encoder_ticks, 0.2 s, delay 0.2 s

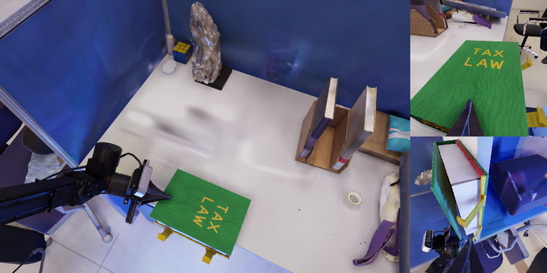R joints 75 84 11 44 54 125, 192 -69 54, 88 32 -34, -38 6 -92, 0. L joints -8 108 55 4 64 48, 353 75 77, 9 -95 -30, -100 -10 1, 0. Camera 166 -77 747, 50 13 -86, 24 -97 0
2907,3008,2172,2547,2658,3472,0,1953,3275,2678,2098,2776,2594,0

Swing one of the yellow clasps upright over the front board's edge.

2907,3008,2172,2547,2658,3472,0,1952,3299,2665,2129,2769,2599,0
